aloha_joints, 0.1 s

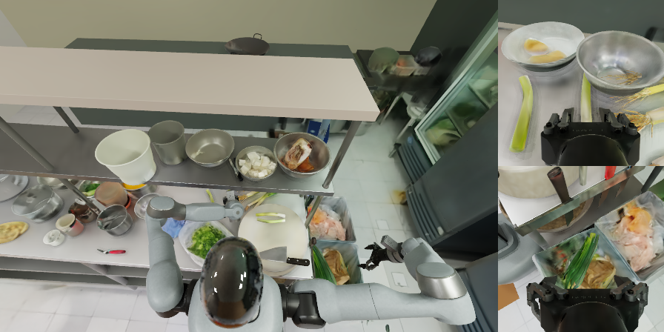R joints -72 -31 -20 87 61 18 -49, 269 -585 97, 20 32 -93, 84 -55 -1, 100. L joints -11 -61 81 -92 -125 -14 -68, 626 117 26, 70 18 -69, 25 -97 0, 47. Camera -116 -41 1249, 63 3 -77, 5 -100 0
[-0.200, -1.071, 1.414, -1.604, -2.177, -0.241, -1.189, 0.46, -1.251, -0.533, -0.347, 1.526, 1.058, 0.313, -0.858, 0.99]

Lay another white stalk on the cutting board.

[-0.180, -1.081, 1.421, -1.569, -2.171, -0.241, -1.168, 0.47, -1.251, -0.533, -0.347, 1.526, 1.058, 0.313, -0.858, 0.99]
